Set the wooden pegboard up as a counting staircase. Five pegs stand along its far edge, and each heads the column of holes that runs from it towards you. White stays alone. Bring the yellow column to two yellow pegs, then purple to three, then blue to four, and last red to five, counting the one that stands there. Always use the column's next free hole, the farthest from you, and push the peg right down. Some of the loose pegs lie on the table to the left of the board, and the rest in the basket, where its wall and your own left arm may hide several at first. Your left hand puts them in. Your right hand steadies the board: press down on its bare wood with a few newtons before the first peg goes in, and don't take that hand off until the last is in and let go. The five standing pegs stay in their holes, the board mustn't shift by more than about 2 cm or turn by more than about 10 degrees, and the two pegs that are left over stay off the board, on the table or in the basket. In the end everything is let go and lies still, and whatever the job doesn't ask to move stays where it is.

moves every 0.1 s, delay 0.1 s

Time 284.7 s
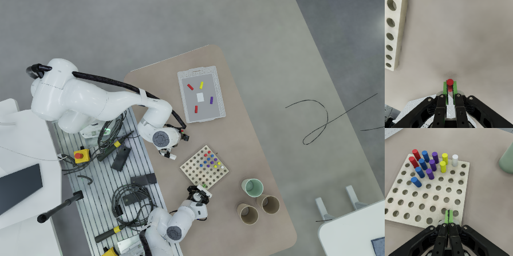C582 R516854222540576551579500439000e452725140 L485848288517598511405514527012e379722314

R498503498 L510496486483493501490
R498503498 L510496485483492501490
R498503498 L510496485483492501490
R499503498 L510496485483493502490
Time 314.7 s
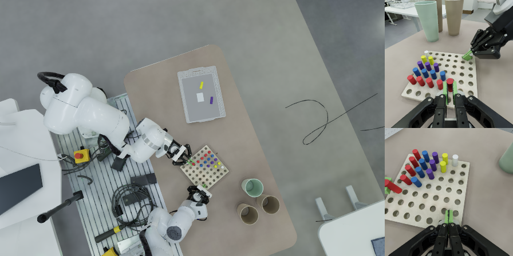C582 R516854222540576551579500439000e452725140 L501845249572543445440500420012e390726301

R498503498 L504503498
R498503498 L501499499
R498503498 L501498499
R498503498 L501498499
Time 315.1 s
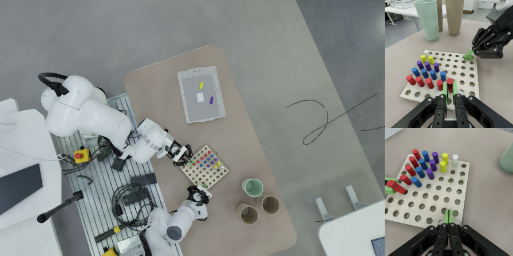C582 R516854222540576551579500439000e452725140 L502846249572543446440500420012e391726300

R498503498
R498503498
R498503498
R498503498
R498503498 L500502500
R498503498 L500504500
R498503498 L500506500
R498503498 L500508500
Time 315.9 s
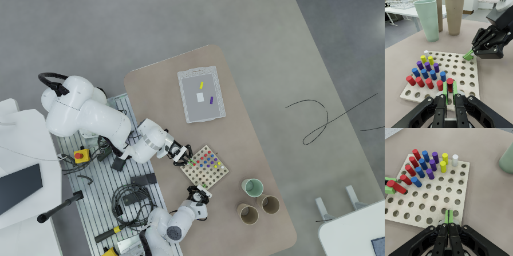C582 R516854222540576551579500439000e452725140 L502847249572543446440500420012e391727299

R498503498 L500506500
R498503498 L500506500
R498503498 L500506500
R498503498 L500506500
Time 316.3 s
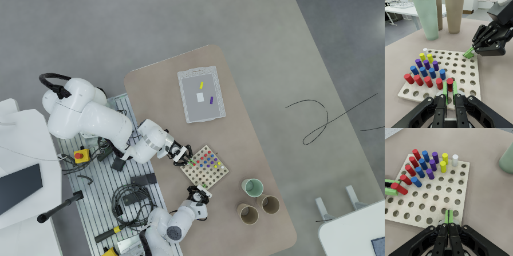C582 R516854222540576551579500439000e452725140 L502849249572543446440500420012e392727297

R498503498 L500507500e500503488
R498503498 L500507500e500503486
R498503498 L499507499
R498503498 L500504502
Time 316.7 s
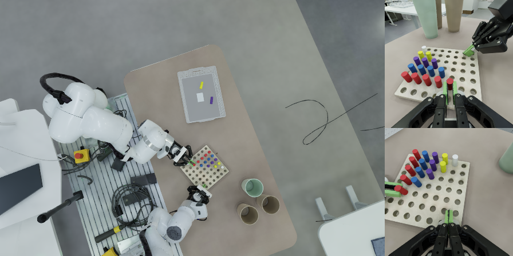C582 R516854222540576551579500439000e452725140 L502851249572542445439500420012e393728294

R498503499 L500500500
R498503499
R498503499
R498503499
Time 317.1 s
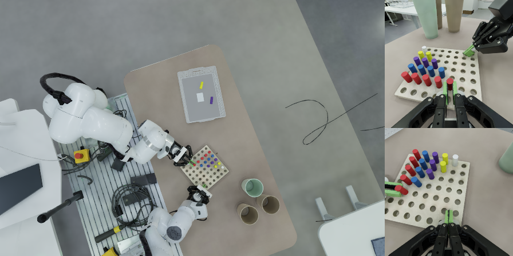C582 R516854222540576551579500439000e452725140 L502851249572543446440500420012e393728294

R498503499
R498503499 L499500500500500500514
R498503499 L499500500500500499506
R498503499 L497497502500500499506
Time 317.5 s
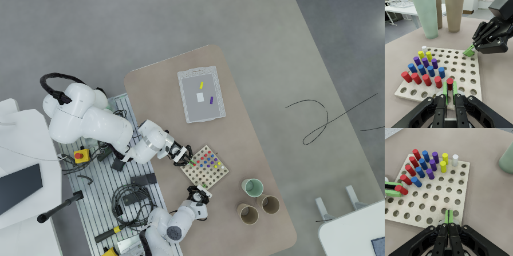C582 R516854222540576551579500439000e452725140 L502851249572543446440501420020e392728295

R498503499 L495493504
R498503499 L491485508500500500540
R498503499 L488481510500500500540
R498503499 L485475512500500500509
